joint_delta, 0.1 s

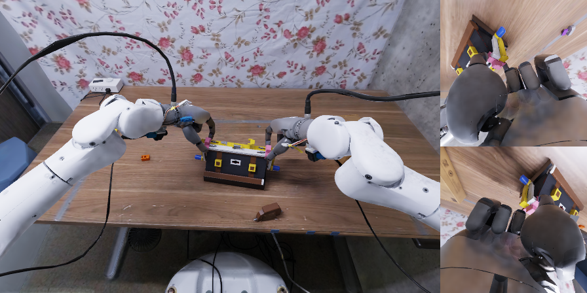R joints -42 -55 -42 -138 -45 -51 46, 482 -117 124, 2 17 -99, -98 18 1, 40, tips -43 -136 237, -43 -189 238, -13 -138 139, 5 -143 129, 24 -149 124. L joints 42 45 30 -118 43 5 -41, 515 73 124, -5 -16 -99, 98 -18 -2, 40, tips -59 143 226, -59 194 226, -25 148 130, -6 153 123, 13 163 111. Camera 39 18 617, 69 2 -73, 1 -100 -1

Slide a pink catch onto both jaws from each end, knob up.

R500502499499502502499460t500500500m500500500r500500500 L500498502500500499500460t500500500i500500500
